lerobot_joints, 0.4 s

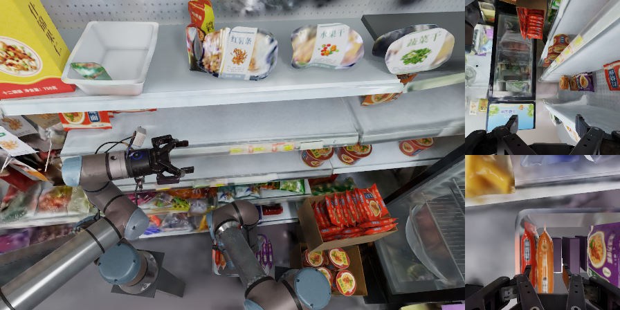R joints 122 28 78 -197 -90 206, 248 7 291, 1 1 -100, 11 -99 -1, 50. L joints 57 -129 144 -185 -125 7, 280 101 1416, 36 -92 -14, 93 37 0, 87. Camera -89 -44 2042, 52 4 -85, 11 -99 3
{"right_j1.pos": 121.8, "right_j2.pos": 27.7, "right_j3.pos": 78.1, "right_j4.pos": -196.6, "right_j5.pos": -90.2, "right_j6.pos": 206.0, "right_grip.pos": 58, "left_j1.pos": 57.2, "left_j2.pos": -128.6, "left_j3.pos": 144.2, "left_j4.pos": -185.5, "left_j5.pos": -124.9, "left_j6.pos": 6.7, "left_grip.pos": 99}

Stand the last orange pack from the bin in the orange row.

{"right_j1.pos": 118.1, "right_j2.pos": 34.7, "right_j3.pos": 69.7, "right_j4.pos": -195.9, "right_j5.pos": -87.1, "right_j6.pos": 202.2, "right_grip.pos": 58, "left_j1.pos": 57.2, "left_j2.pos": -128.6, "left_j3.pos": 144.2, "left_j4.pos": -185.5, "left_j5.pos": -124.9, "left_j6.pos": 6.7, "left_grip.pos": 100}
